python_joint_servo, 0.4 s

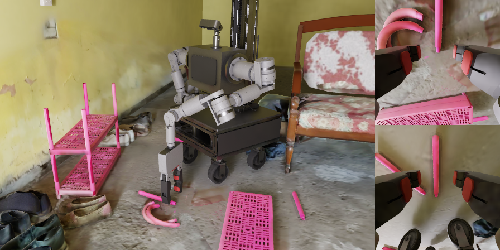R joints -104 94 -98 -112 7 125 -60, -225 -513 96, -1 1 -100, -94 34 2, 106. L joints 9 87 30 -63 -96 59 0, 439 205 64, -2 0 -100, -90 -43 2, 106. Camera 1239 1547 1042, -52 -78 -34, -83 56 0
right.servo_j([-1.815, 1.642, -1.705, -1.950, 0.115, 2.173, -1.045])
right.gripper.move(0.106)
left.servo_j([0.163, 1.527, 0.519, -1.105, -1.673, 1.036, 0.005])
left.gripper.move(0.106)

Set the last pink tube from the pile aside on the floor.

right.servo_j([-1.812, 1.642, -1.707, -1.945, 0.114, 2.172, -1.044])
left.servo_j([0.161, 1.549, 0.529, -1.095, -1.669, 1.020, 0.014])
